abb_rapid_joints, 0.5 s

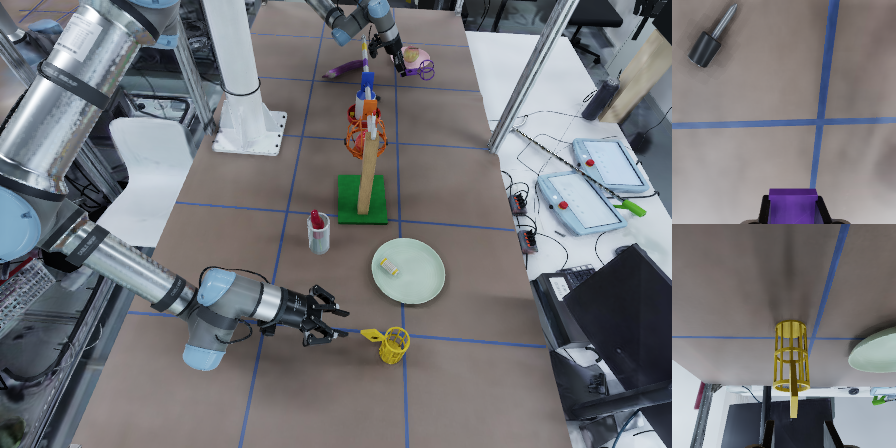R joints 61 -118 78 17 84 230, 417 -854 196, 85 0 -53, 1 100 0, 45. L joints -45 -111 -93 -117 -95 -239, 623 346 104, 48 3 -88, 1 100 4, 38. Camera 406 -1129 996, -2 57 -82, 100 7 2
T_ROB_R: MoveAbsJ [61.3,-118.3,78.1,17.2,84.4,230.2], vmax, fine, tool0;
T_ROB_R: g_MoveTo 44.6;
T_ROB_L: MoveAbsJ [-44.9,-110.6,-92.6,-117.4,-94.8,-238.6], vmax, fine, tool0;
T_ROB_L: g_MoveTo 37.7;

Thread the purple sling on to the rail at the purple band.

T_ROB_R: g_MoveTo 45.2;
T_ROB_L: MoveAbsJ [-50.7,-99.4,-98.3,-145.1,-107.7,-180.4], vmax, fine, tool0;
T_ROB_L: g_MoveTo 0.0;
